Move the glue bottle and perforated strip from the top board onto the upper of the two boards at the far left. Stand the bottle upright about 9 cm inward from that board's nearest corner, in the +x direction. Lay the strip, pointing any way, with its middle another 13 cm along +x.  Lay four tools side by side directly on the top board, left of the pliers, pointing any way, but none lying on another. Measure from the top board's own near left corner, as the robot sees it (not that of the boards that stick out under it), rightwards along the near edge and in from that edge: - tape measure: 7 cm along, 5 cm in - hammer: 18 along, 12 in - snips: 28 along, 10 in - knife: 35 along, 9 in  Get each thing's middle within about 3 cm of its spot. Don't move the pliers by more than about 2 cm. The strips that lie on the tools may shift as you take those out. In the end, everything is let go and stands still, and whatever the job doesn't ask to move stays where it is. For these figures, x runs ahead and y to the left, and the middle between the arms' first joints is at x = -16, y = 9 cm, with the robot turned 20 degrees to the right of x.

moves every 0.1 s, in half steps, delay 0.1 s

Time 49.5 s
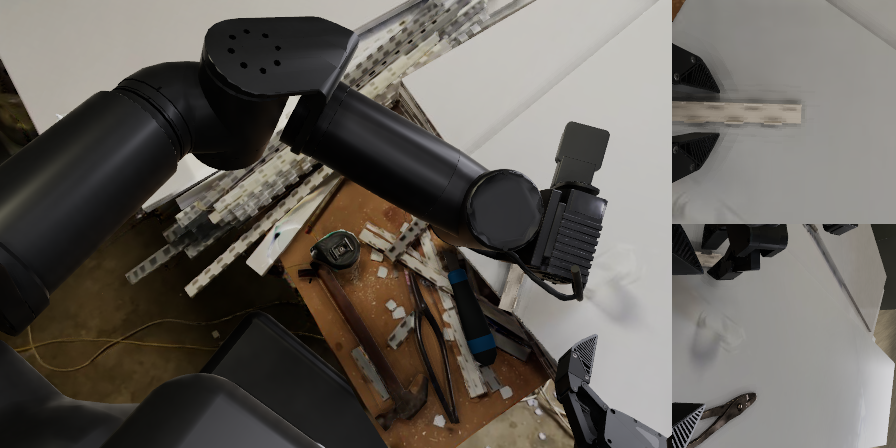C577 R586657251544558569586496448103e530642136 L570695287517598512594488467037e479611302

L498504497500500500483
L498504497500500500483
L498504497500500500483
L499504498
L499502498
L499502498
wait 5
L486474504
L475446512498502501490
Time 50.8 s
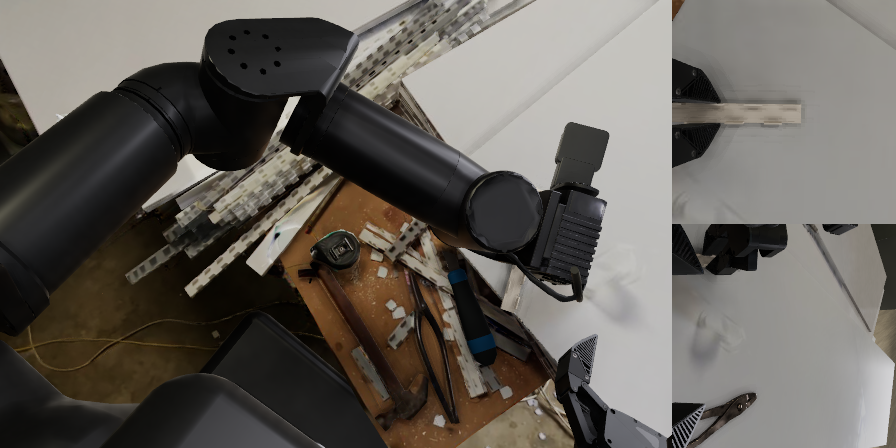C577 R586657251544558569586496448103e530642136 L569695287517598513594488467018e478610303

L465442533499504498490
L457454548502506496490
L447468547502506499490
L447478547502508499490
L445488551502508499490
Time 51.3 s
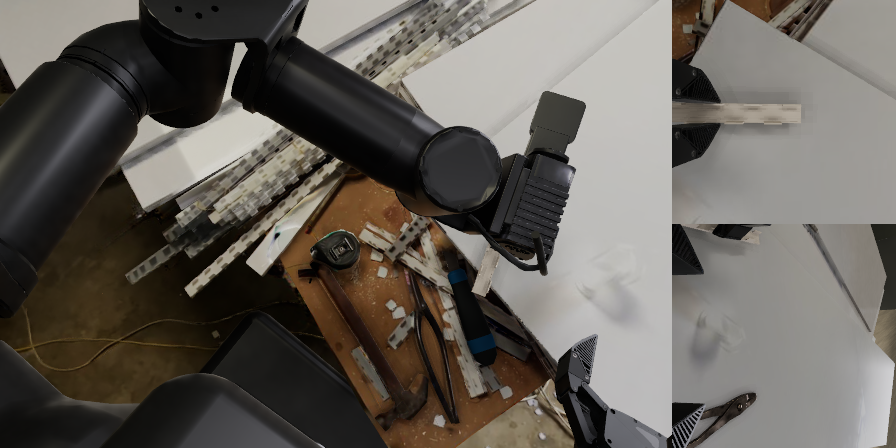C577 R586657251544558569586496448103e530642136 L558687293517598511592488462018e466606312

L444494552502506499490
L442496553502506499490
L441494552502508499490
L442494553502508499490
L444494552502508499490
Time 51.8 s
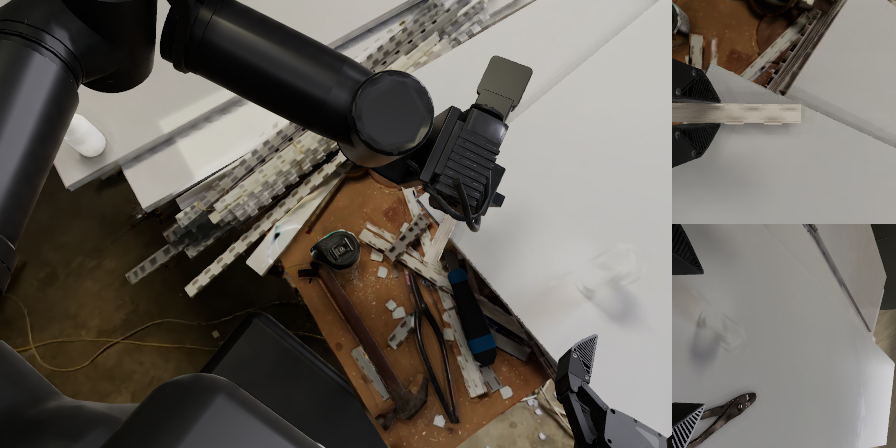C577 R586657251544558569586496448103e530642136 L543687303518598509588488454018e451603319

L442496553502508499490
L442496551503508498490
L441496552503506498490
L439496548502508499490
L440496550503508501490
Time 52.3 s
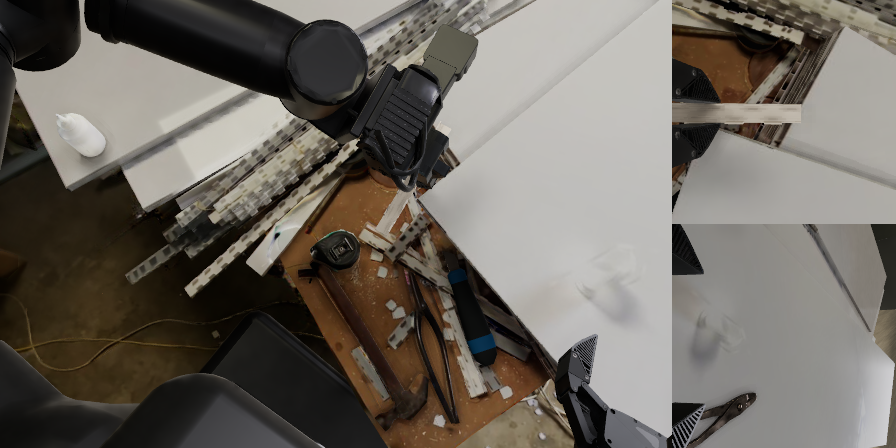C577 R586657251544558569586496448103e530642136 L528688313520598507584487447018e435599322

L440496550503506501490
L439496546502508499490
L439498546502508499490
L439498546502506499490e443494490
L437498547502506499490e444496489
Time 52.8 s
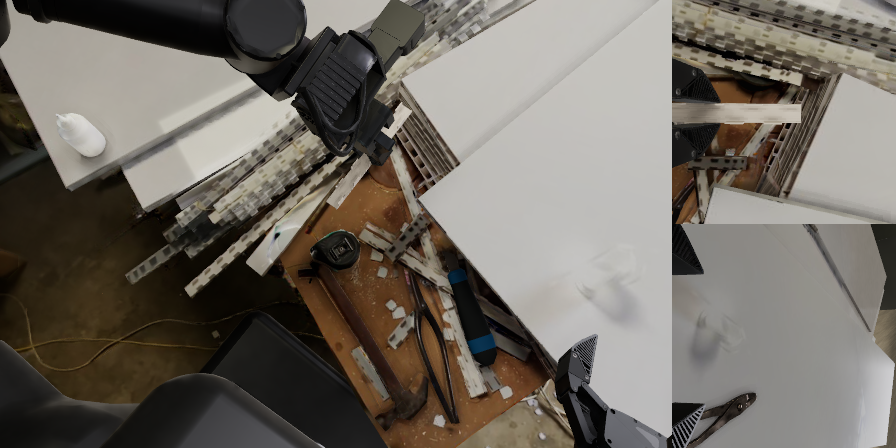C577 R586657251544558569586496448103e530642136 L512689322520598505579487440018e421595322

L436502545502506499490
L435504544503506501490
L437502542502508499490
L437500542502508499490
L435500544503506501490
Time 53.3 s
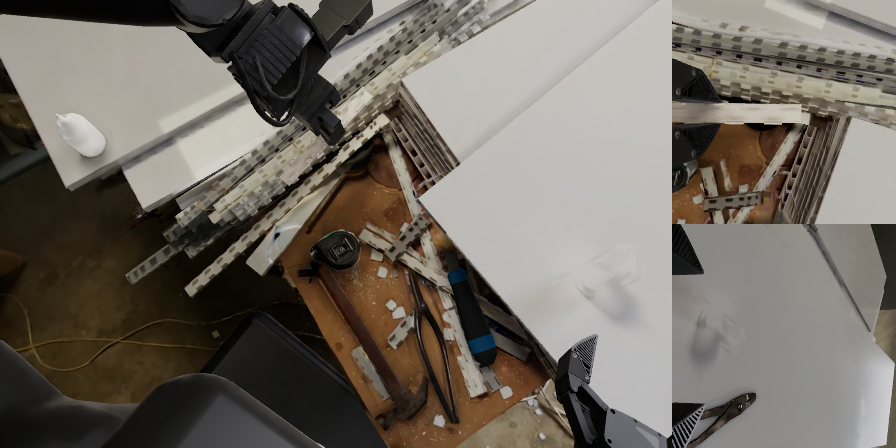C577 R586657251544558569586496448103e530642136 L498691330521598503574487434018e410593319

L434502542503506501490
L436502541502506499490
L436502541502506499490
L433502540503508501490
L435502539503508501490
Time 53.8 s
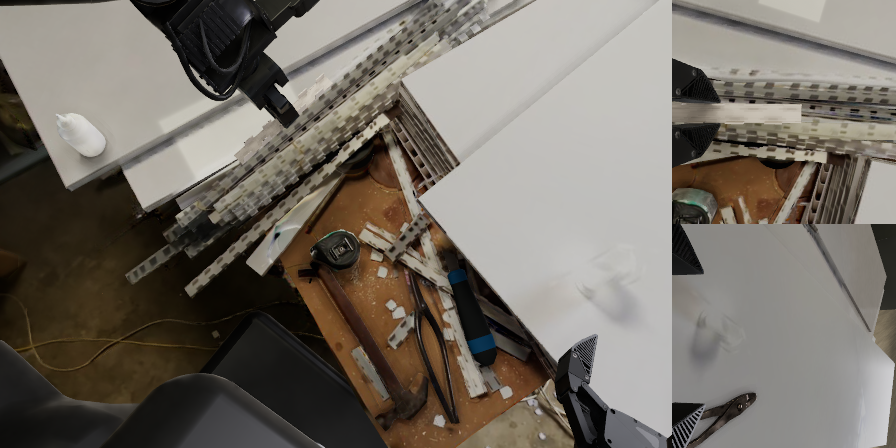C577 R586657251544558569586496448103e530642136 L480694338521598502568487428018e400590316

L435502539502506499490
L434504537502506499490
L432504536503506501490
L434504535503506501490
L434504535502508499490
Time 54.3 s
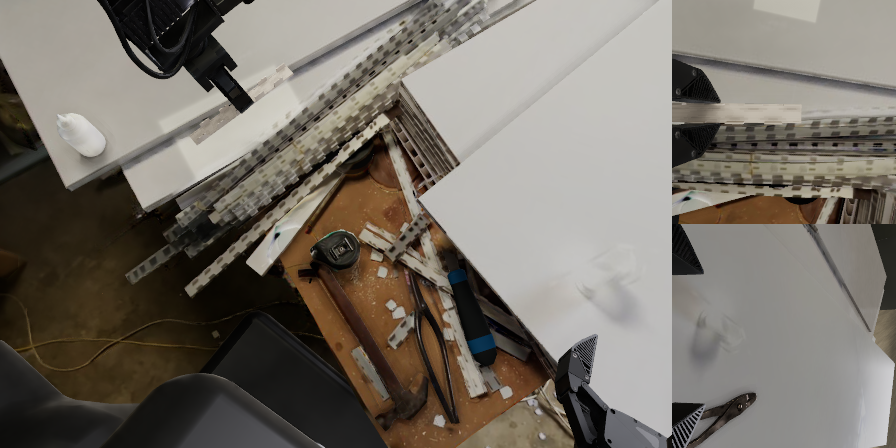C577 R586657251544558569586496448103e530642136 L463696345521598500562487422018e393588312

L434504535502508499490
L433504533503506501490
L433506533503506501490
L435506532502506499490
L432508531500506500490
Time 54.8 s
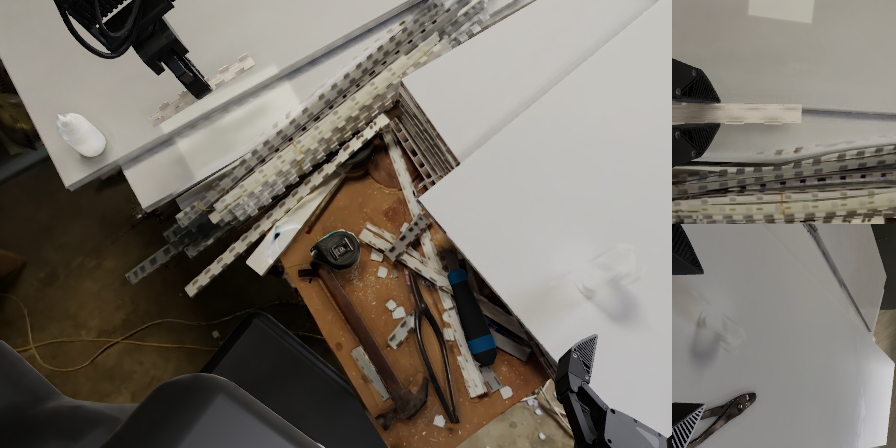C577 R586657251544558569586496448103e530642136 L446699352522598499555487417018e388587308

L430510532501508502490
L434510530503508501490
L432508529502506499490
L428508529500506500490
L429510531501506502490
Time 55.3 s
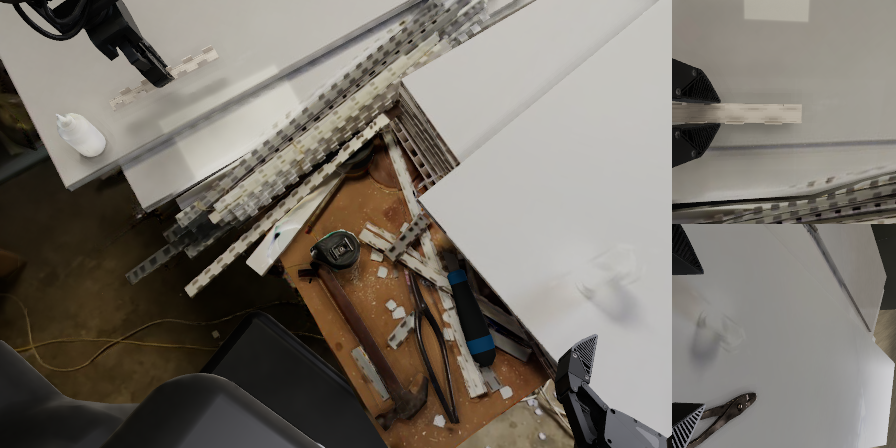C577 R586657251544558569586496448103e530642136 L430701359522598497548487413018e384586305

L431512530501508502490
L432512529503508501490
L436512526503506501490
L456508517
L471516515500502500490
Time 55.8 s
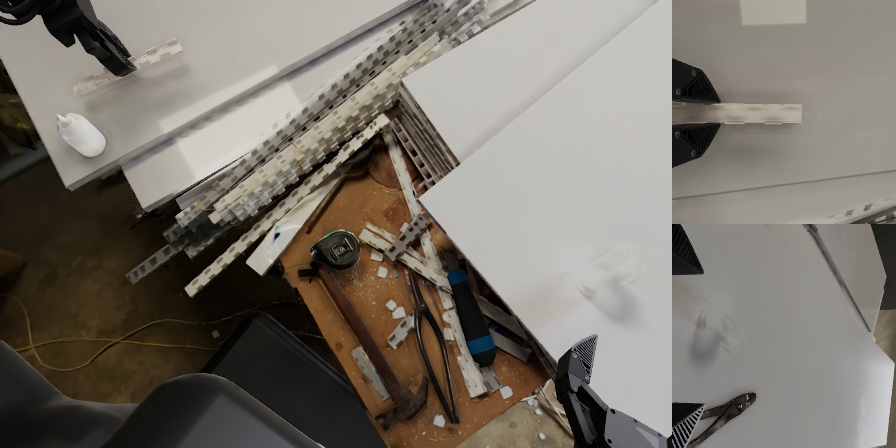C577 R586657251544558569586496448103e530642136 L414704365521598496542487410018e384587305

L483522514
L481524511501502502490
L486520507
L491514508500502500490
L491512508
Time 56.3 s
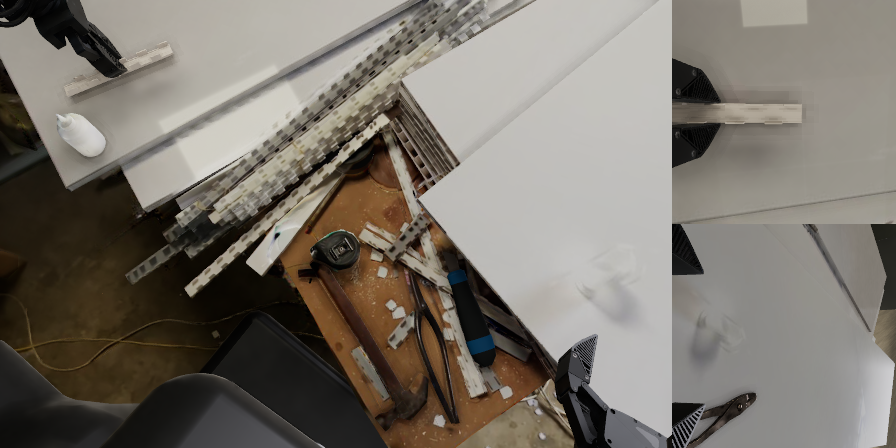C577 R586657251544558569586496448103e530642136 L409710367521598495540487409018e386590306

L496506508e501512497
L501506504e498512497
L496512498
L494516494
L502510503
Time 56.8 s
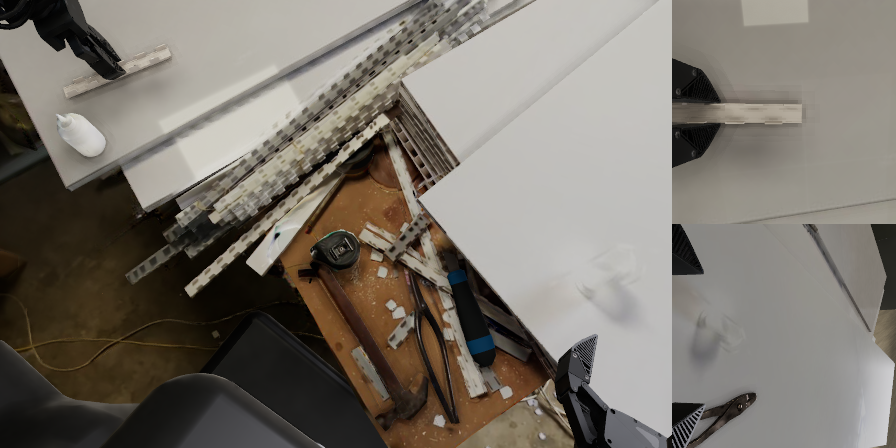C577 R586657251544558569586496448103e530642136 L407712367521598495540487409018e387592307

L506506508
L506502508
L506498506
L505498504
L505498504
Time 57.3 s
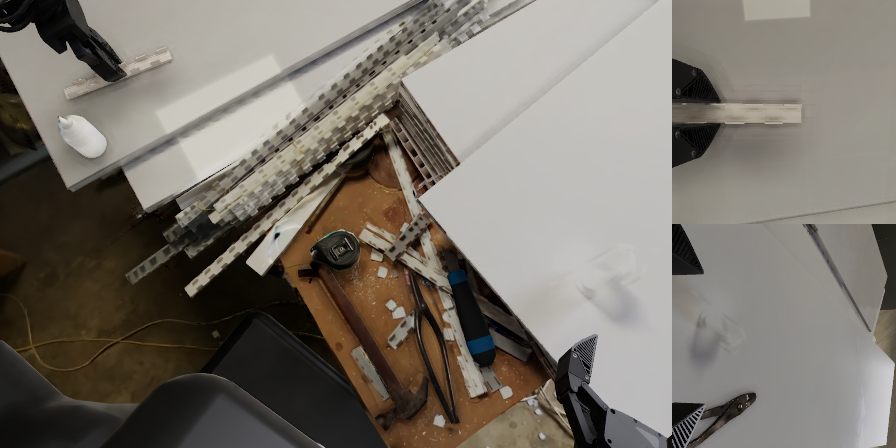C577 R586657251544558569586496448103e530642136 L407714367521598495540487409018e388593307

L503498505
L503498505
L505498504
L505498504
L502498503502502499527
L502498503502502499527
L500500500500500500523
L497500499500500500509
hold
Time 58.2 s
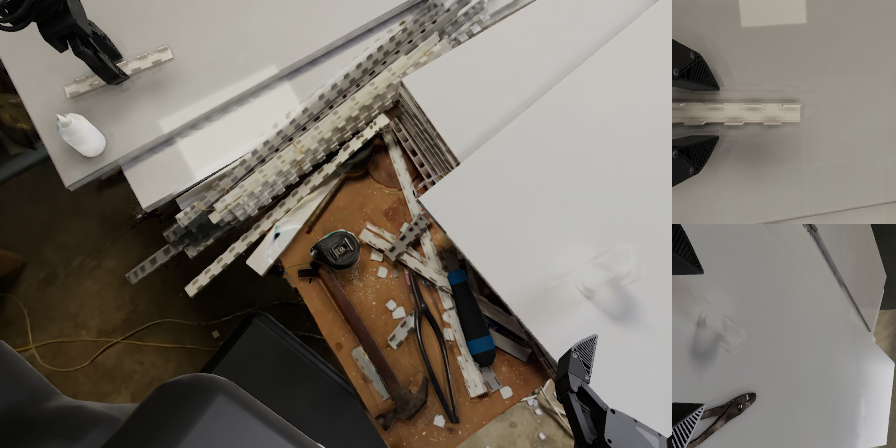C577 R586657251544558569586496448103e530642136 L408713368521598495539487409043e388593307

hold
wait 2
L501470497
L503442493
L524436486503498498500
L541446475505498497500
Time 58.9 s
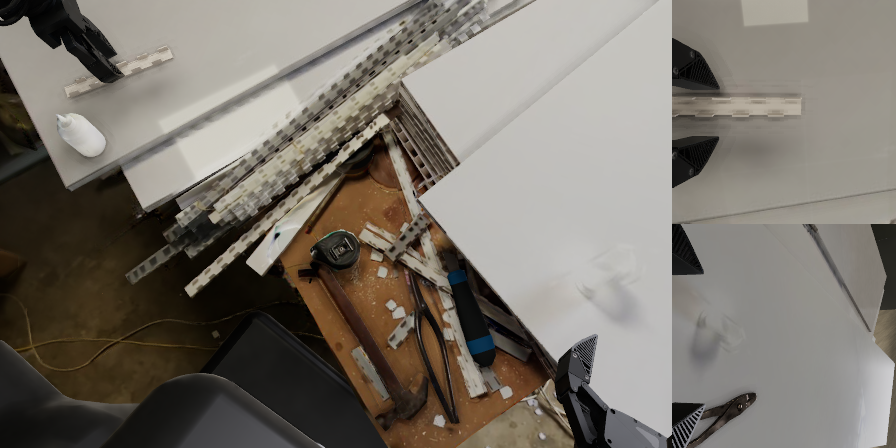C577 R586657251544558569586496448103e530642136 L408707366521598495539487409043e384589305

L553468460504498495506
L554484459504498495506
L553494453504498495507
L553494453505498497500
L550496449503498498505
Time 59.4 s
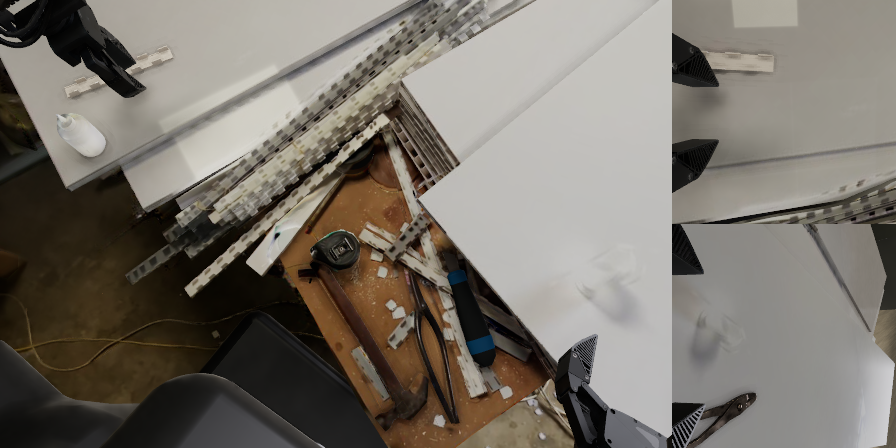C577 R586657251544558569586496448103e530642136 L421702356524597500541490410050e378583299

L553496450502500496500
L551496451504500495505
L550496449
L552496448502498496506
L553496450505498497500
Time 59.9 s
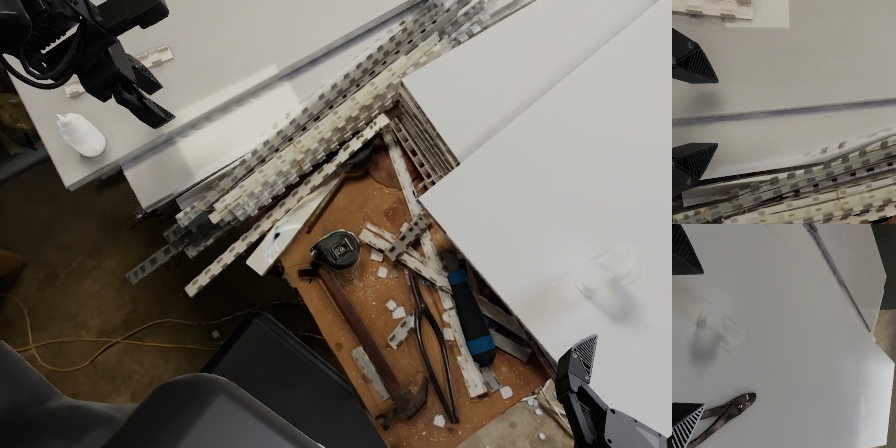C577 R586657251544558569586496448103e530642136 L434701344526596504543492410056e376581297

L550498449505498497505
L555496449
L553496450502500496505
L556496450504500495500
L554498447504498495506
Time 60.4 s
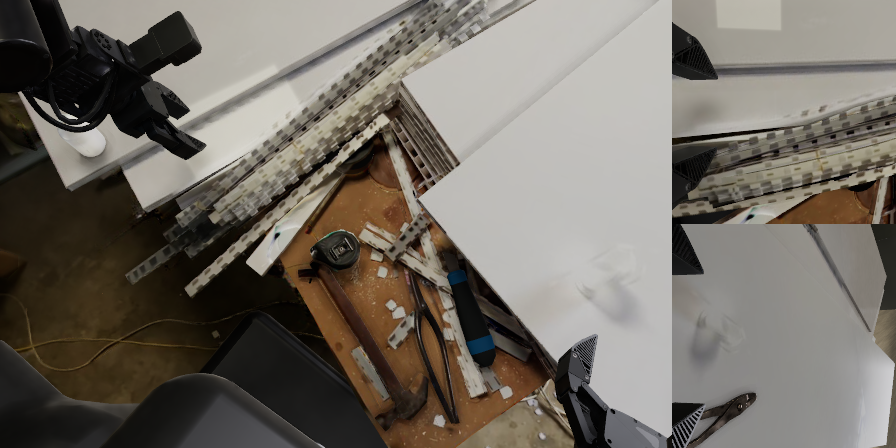C577 R586657251544558569586496448103e530642136 L446700333529595509544495411063e376581296

L555500446
L553500443501500497505
L554500444502500496500
L553500443502500496505
L555500442502500496500
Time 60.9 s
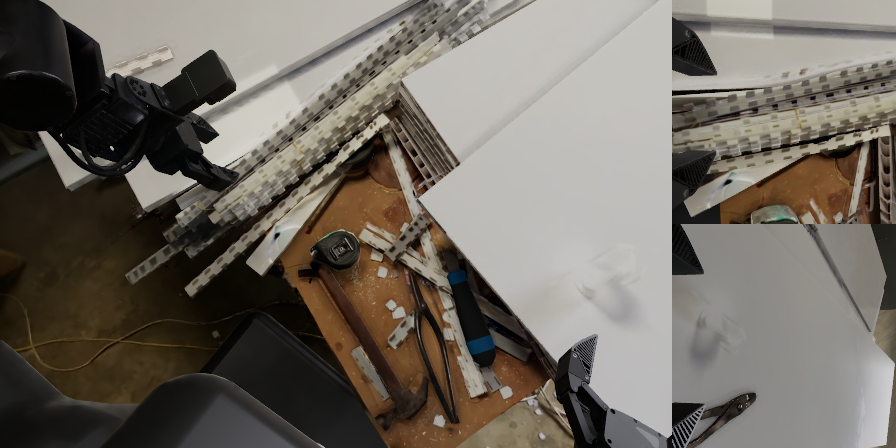C577 R586657251544558569586496448103e530642136 L459699321531594514546497411069e378583299

L553500443502500496505
L553500443501500494500
L553500443501500494505
L552500441501500497500
L554502440501500497506
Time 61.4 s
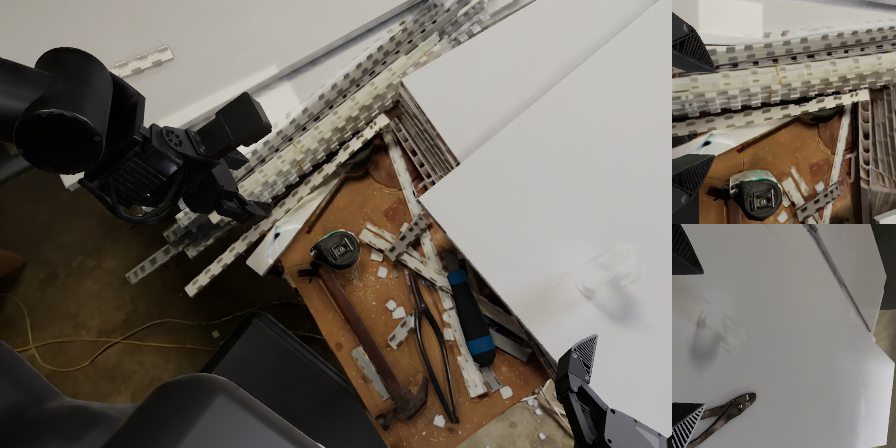C577 R586657251544558569586496448103e530642136 L472699310534592518548499412076e382589303

L556504440502500496500
L555512442501500497506
L555516442e539564512
L555526449499500498500e541572507
L548538449
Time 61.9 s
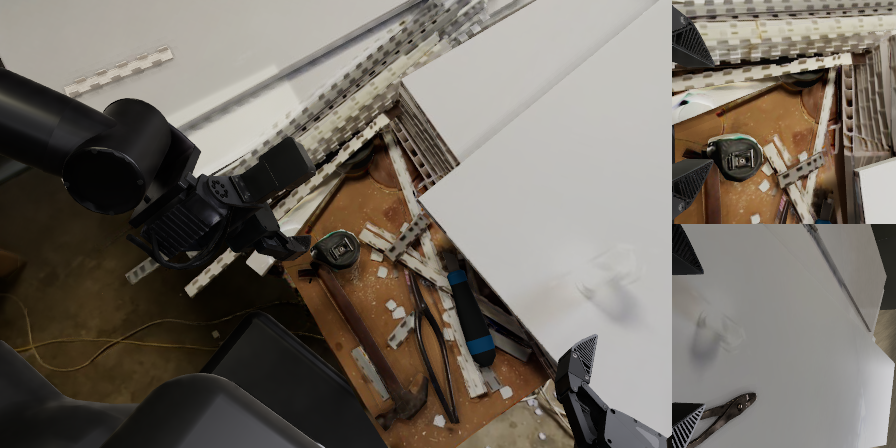C577 R586657251544558569586496448103e530642136 L486700299536591522549501413083e392599308

L529526464
L529522478499500498500
L528528484
L527530479
L517520486
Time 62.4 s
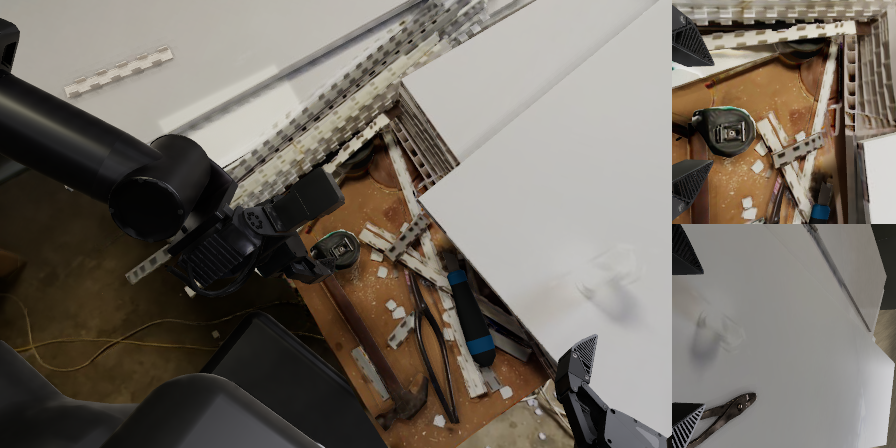C577 R586657251544558569586496448103e530642136 L494707292537591521550500413083e400610309

L513516491
L512516492
L512516492
L510514493
L508512494
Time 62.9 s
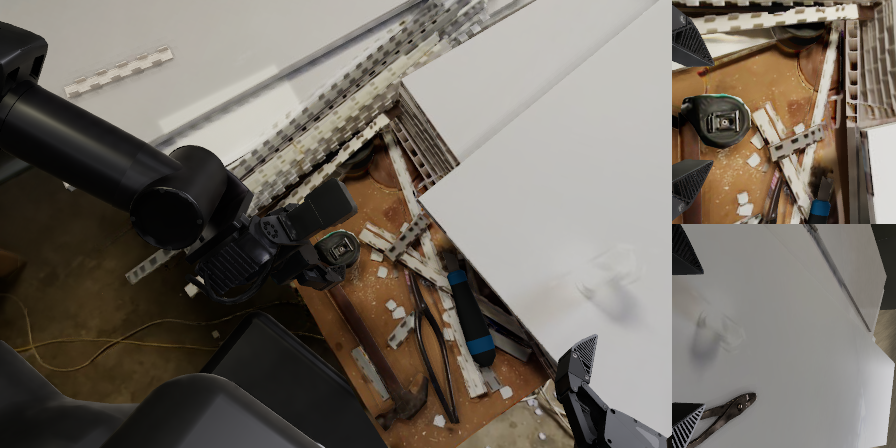C577 R586657251544558569586496448103e530642136 L498710291537591521550500413083e404615309

L508510494
L507512493
L506512494
L504508495
L502504496
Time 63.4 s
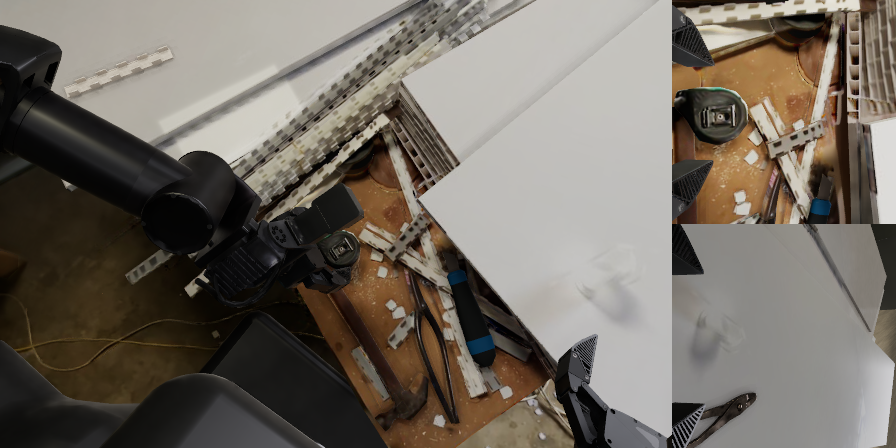C577 R586657251544558569586496448103e530642136 L500713290537591521550500413083e406617308

hold
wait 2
L507526500500496500500
L514548500502492499500
L508538494
L507532496
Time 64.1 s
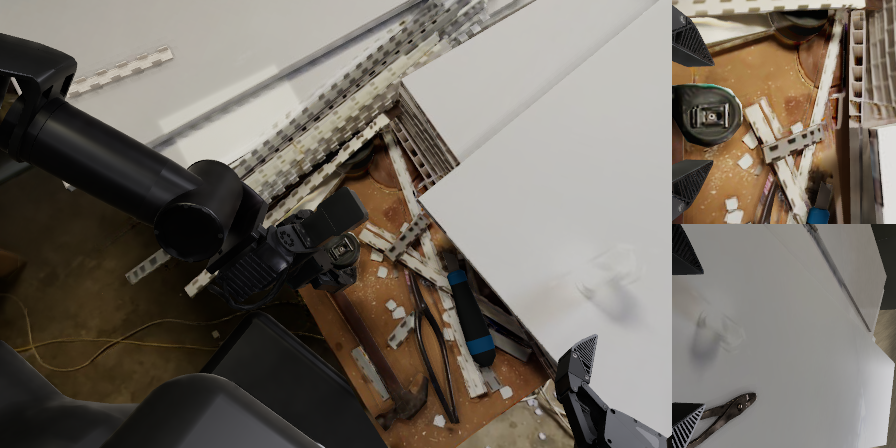C577 R586657251544558569586496448103e530642136 L502717291537590523552500415083e408620308

L513532505
L513534505
L508520502
L506516501
L507516503
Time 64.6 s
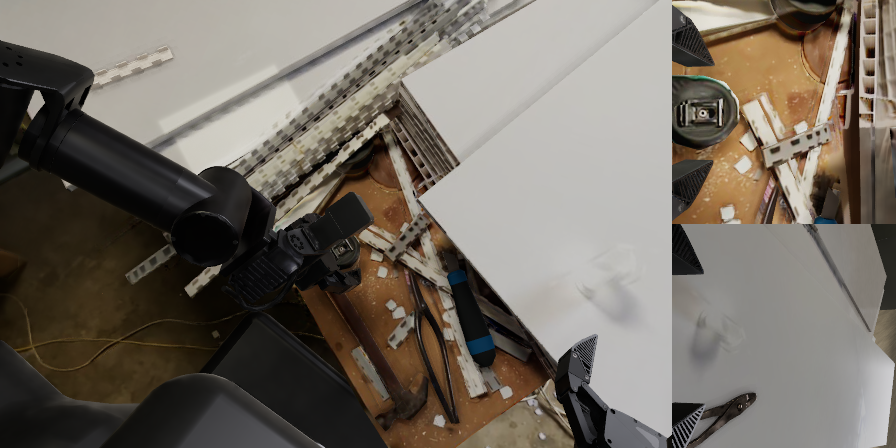C577 R586657251544558569586496448103e530642136 L504725292536590523553500415083e412624306

L506516501
L506512501
L506512501
L506512501
L506512501
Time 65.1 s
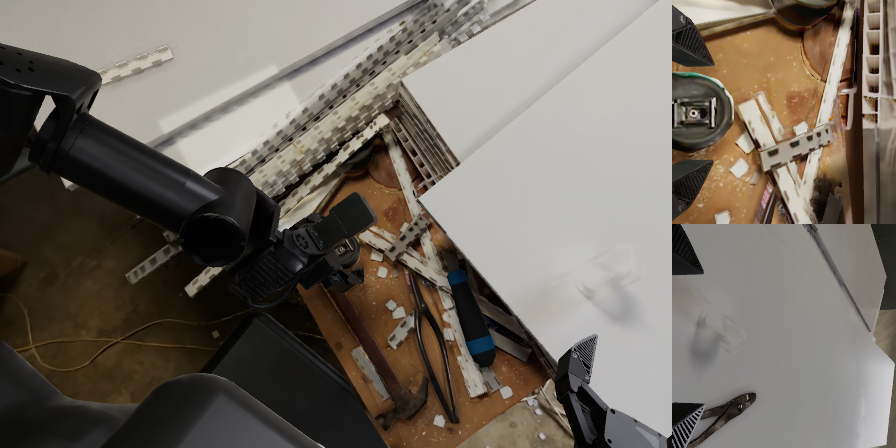C577 R586657251544558569586496448103e530642136 L505728292536590523553500415083e414625306

L504510499
L503504501498500501460
L502502499498500501460
L503500501500500500460e496506493
L504498502502500499478e496506493
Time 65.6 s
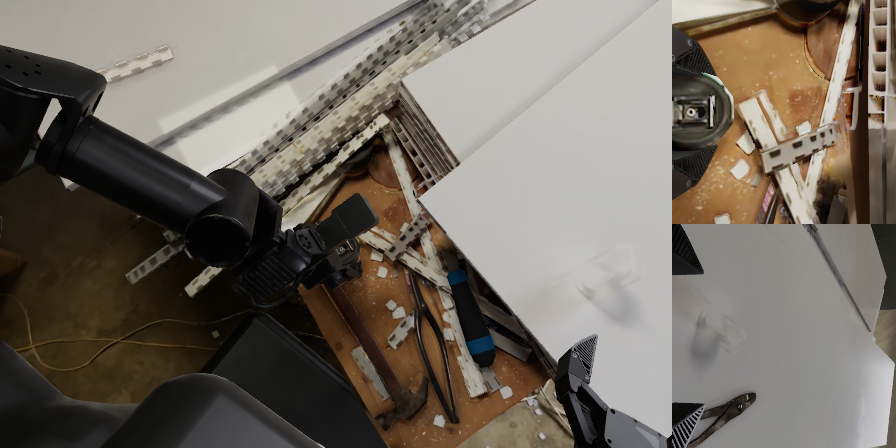C577 R586657251544558569586496448103e530642136 L506730292536591522553500415056e415626305

L502498499500500500482
L502498499500500500482
L503498501500500500482
hold
hold
hold
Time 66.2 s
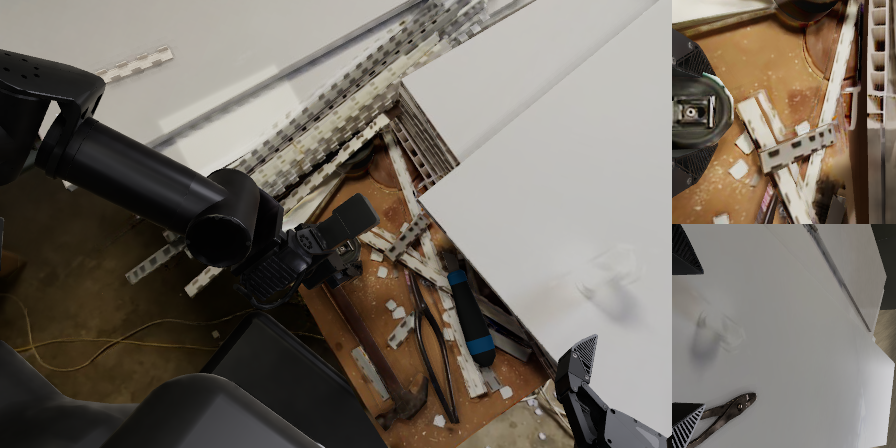C577 R586657251544558569586496448103e530642136 L506730292536591523553500415055e414627305

hold
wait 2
L502470499
L502442499
L516410506501504497490
L526394509502508496490
